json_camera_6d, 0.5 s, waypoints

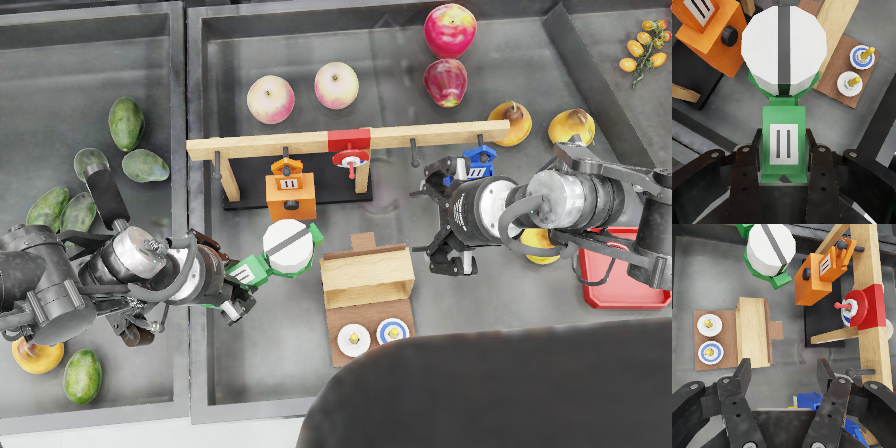R 107 -2 828, -43 8 90, -5 -100 6, 66. L -133 77 891, 31 12 94, 57 77 -29, 39. Camera 1053, 0 -33 -94
{"right": {"position": [0.107, -0.002, 0.828], "rotation": [-0.903, 0.016, -0.429, -0.049, -0.997, 0.065], "gripper": 0.066}, "left": {"position": [-0.133, 0.077, 0.891], "rotation": [0.763, -0.623, -0.171, 0.567, 0.772, -0.288], "gripper": 0.039}}

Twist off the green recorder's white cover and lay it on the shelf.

{"right": {"position": [0.074, 0.022, 0.817], "rotation": [-0.860, -0.353, -0.368, 0.291, -0.932, 0.215], "gripper": 0.066}, "left": {"position": [-0.079, 0.056, 0.880], "rotation": [0.892, -0.335, -0.304, 0.232, 0.915, -0.329], "gripper": 0.000}}
